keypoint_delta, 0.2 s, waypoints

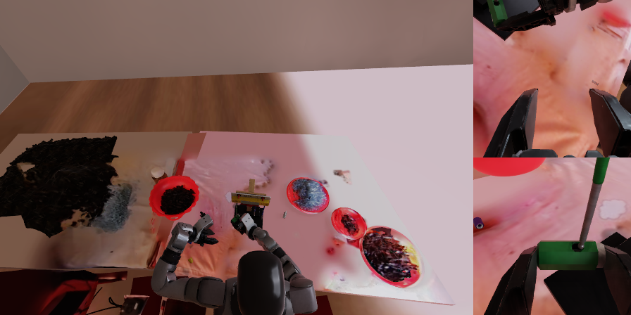R 4 1025 473, -69 33 65, 68 -1 73, 48. L -89 939 349, 71 70 11, 42 -29 -86, 41. Camera 1077, 1 76 65, 100 -1 0

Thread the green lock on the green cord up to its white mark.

R500491500509500509494501492 L500500500502499496498501504
